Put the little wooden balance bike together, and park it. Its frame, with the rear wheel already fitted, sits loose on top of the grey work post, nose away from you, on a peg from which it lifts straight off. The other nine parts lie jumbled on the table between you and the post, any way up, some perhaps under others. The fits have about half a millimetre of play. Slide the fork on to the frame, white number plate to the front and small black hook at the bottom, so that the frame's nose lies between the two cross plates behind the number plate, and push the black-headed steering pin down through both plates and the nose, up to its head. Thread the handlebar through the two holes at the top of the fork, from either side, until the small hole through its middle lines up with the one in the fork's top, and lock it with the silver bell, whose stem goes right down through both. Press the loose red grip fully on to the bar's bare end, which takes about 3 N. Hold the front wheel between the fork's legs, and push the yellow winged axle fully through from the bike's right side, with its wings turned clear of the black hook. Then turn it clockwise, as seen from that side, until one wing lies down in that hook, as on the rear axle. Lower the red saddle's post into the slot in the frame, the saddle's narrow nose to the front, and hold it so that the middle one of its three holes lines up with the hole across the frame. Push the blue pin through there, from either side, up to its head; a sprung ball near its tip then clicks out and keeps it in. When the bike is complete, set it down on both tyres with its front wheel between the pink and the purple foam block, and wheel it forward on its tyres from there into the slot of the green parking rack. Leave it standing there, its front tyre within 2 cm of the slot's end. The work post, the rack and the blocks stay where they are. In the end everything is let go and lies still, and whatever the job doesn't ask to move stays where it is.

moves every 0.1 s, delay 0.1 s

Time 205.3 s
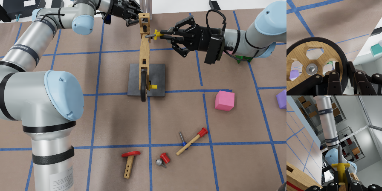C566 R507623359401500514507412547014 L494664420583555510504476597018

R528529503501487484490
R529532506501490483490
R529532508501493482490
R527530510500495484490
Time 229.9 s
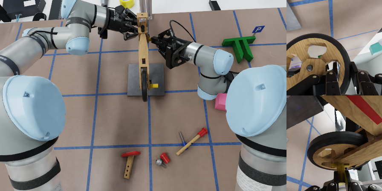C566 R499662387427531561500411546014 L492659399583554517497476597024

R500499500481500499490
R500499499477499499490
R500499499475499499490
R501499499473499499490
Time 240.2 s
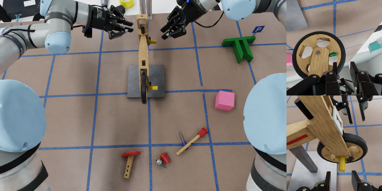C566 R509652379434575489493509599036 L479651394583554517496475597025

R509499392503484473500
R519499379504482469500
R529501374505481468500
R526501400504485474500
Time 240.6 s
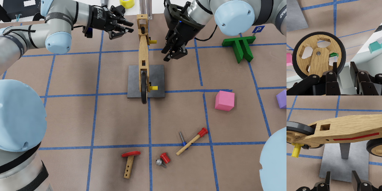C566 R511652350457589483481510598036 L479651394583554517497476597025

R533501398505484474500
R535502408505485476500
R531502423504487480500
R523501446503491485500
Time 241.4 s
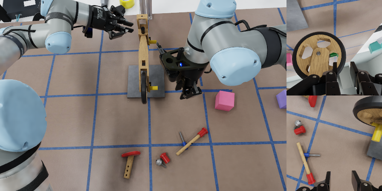C566 R522652318488598483467512594036 L479651394583554516497476597025

hold
hold
hold
hold
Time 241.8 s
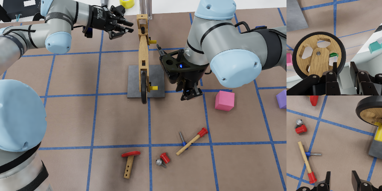C566 R523652317489598483467512593036 L479651394583554516497476597025

R497504497501499499500
R489515486502497495500
R478530470504494489500
R468546450507490483500
R460560431511487478500
R458568415516484475500
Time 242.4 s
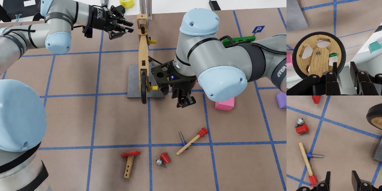C566 R517660309499599487462512592036 L479651394583554516497476597025

R461570404521482474500
R468565400525481475500
R477556402528482479500
R485545410528483483500
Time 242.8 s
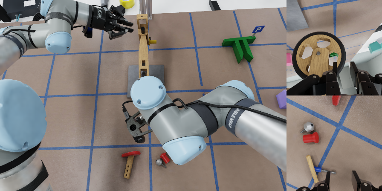C566 R508677286522597505451506587036 L479651394583554517497476597025

R492534424525486488500
R497523443520489492500
R499514463513493495500
R500508479508496497500
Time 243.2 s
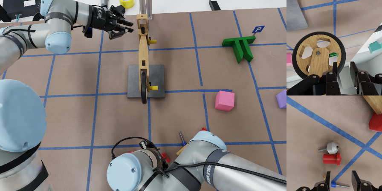C566 R506684269529592527441495580036 L479651394583554517497476597025

R500504489504498499500
R500503495
R500502498
hold
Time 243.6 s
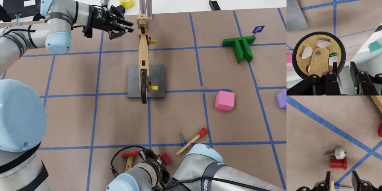C566 R506685266530590531439493579036 L479651394583554517497476597025

hold
hold
hold
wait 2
R502505502500501500520
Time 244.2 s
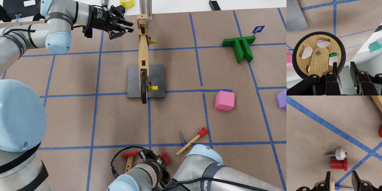C566 R506686266530590531439493579036 L479651394583554517497476597025

R504510504500501500520
R505515505500502500520
R505514505500501500520
R506516505500501500509
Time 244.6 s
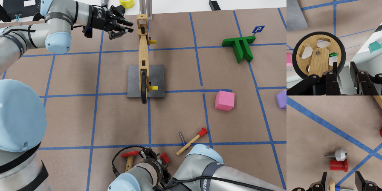C566 R507688267530590531440493580056 L479651394583554517497476597025

R506518506501501500500
R507519507
R506516506
R506517506
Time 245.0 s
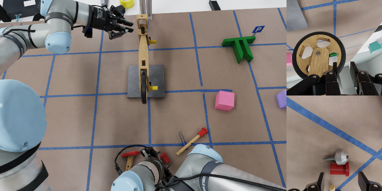C566 R508692269530590531441492580056 L479651394583554517497476597025

R506518506
R506516506
R505515505
R504512504
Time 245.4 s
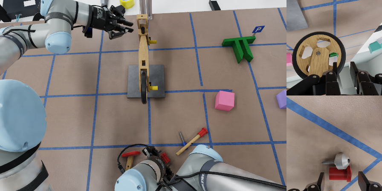C566 R509696270530590531441492580056 L479651394583554517497476597025

R503509503
R503507502
R502505502
R502503501
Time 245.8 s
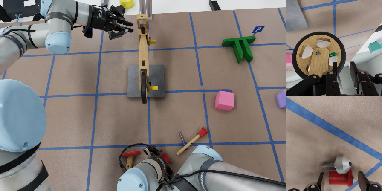C566 R510698271530590531441492580056 L479651394583554517497476597025

R501502501
R501501501500500500460
R501501501500500500460
R500500500500500500460
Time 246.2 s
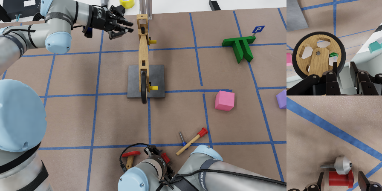C566 R510699271530590531441492580056 L479651394583554517497476597025

hold
R500500500500500500460
R500500500500500500461
R500500500500500500461
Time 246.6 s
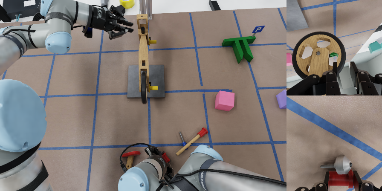C566 R510699271530590531441492580039 L479651394583554517497476597025

R500500500500500500461
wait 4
R500493500
R500486500
R500463500
R499442501
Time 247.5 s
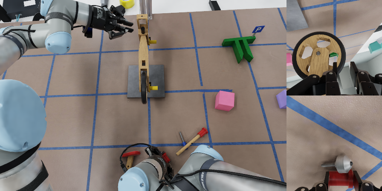C566 R510697271530590531441492580039 L479651394583554517497476597025

R499447500
R499459500
R500475500
R500487500
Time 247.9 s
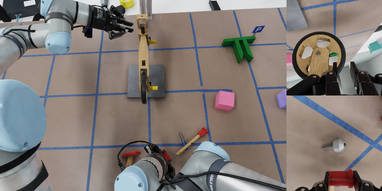C566 R510686271530590531441492580039 L479651394583554517497476597025

R499493500
R499497500
hold
hold
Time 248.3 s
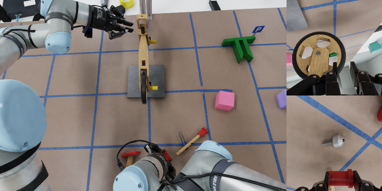C566 R510683271530590531441492580039 L479651394583554517497476597025

R500502500
R500502500
R500502500
R500502500
R501502500
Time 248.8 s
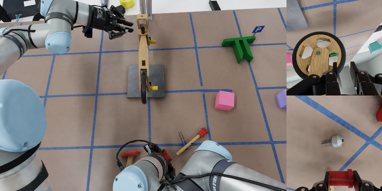C566 R510684271530590531441492580039 L479651394583554517497476597025

hold
hold
hold
hold
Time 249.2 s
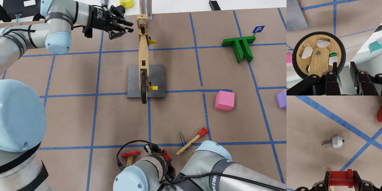C566 R510684271530590531441492580039 L479651394583554517497476597025

hold
R500505509
R502518527501498501490
R504531545501497502490
R506534549502497502490
R506528539501497501490
R505519525
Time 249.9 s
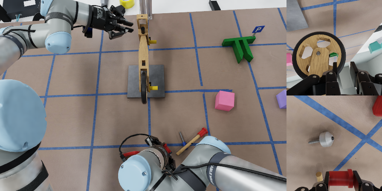C566 R511691281528590533440490579039 L479651394583554517497476597025

R503510514
R501505507
R500502503
hold
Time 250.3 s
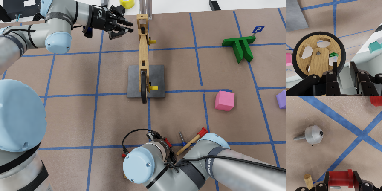C566 R512693284528590533439490578039 L479651394583554517497476597025

hold
R500501500
R500502500
R500502500
R500503500
R500504499
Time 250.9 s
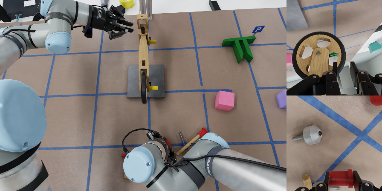C566 R512694284528590533439490578039 L479651394583554517497476597025

R500504499
R500504499
R500504499
R500503499
